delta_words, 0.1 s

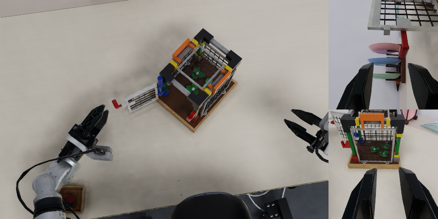R 282 762 211, -72 29 63, 65 -1 76, 25. L -148 835 248, 57 -3 82, 6 100 -1, 40. Camera 938, 0 96 29, 100 0 0

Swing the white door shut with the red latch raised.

R right 0 tipaway 0 open 1 L right 5 down 18 near 1 tipaway 1 cw 3 tipleft 2 close 1
